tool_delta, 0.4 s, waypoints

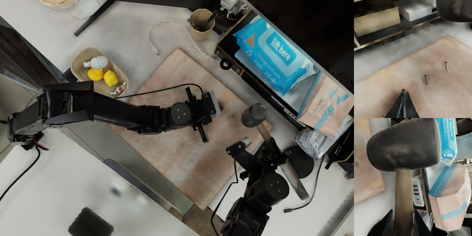R 245 878 93, 34 51 79, 52 -81 29, 20. L 128 988 206, 87 40 27, 30 1 -95, 1. Camera 1022, 0 98 18, 100 0 0

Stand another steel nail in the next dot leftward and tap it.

R500500500500500500480 L493500503500500500499
